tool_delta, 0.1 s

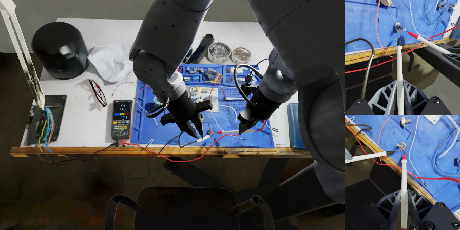R 198 668 299, -27 93 -26, 74 37 55, 10. L 75 657 274, 46 78 -42, 88 -47 9, 10. Camera 762, 0 89 46, 100 0 0

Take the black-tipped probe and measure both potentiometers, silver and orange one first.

R502499505500500500490 L503500503500500500490
